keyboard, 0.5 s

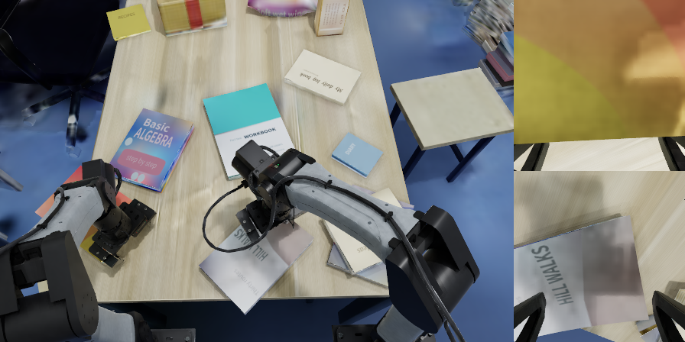R 27 754 281, -6 100 6, 86 2 51, 98. L -294 828 260, 6 100 -1, 54 -2 84, 98. Camera 842, -1 88 47, 100 1 0

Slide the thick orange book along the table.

R> d3 s30 i1 q3 L> d21 r11 s13
